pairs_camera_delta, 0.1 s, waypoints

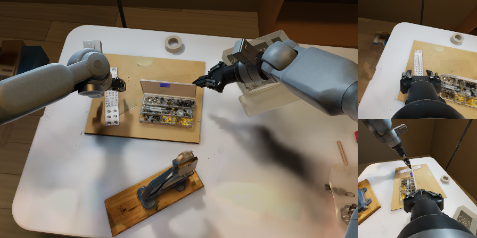R 49 -109 966, -69 11 72, 28 -87 40, 3. L -221 -91 1020, -4 9 100, 99 -10 5, 66. Camera 925, 0 -43 -90

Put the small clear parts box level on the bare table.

R: position x=-11 y=+24 z=-11 rotation rx=-1.8 ry=+4.4 rz=-5.3 grip=-1 | L: position x=+0 y=+0 z=+0 rotation rx=+0.4 ry=+0.1 rz=+0.3 grip=-2
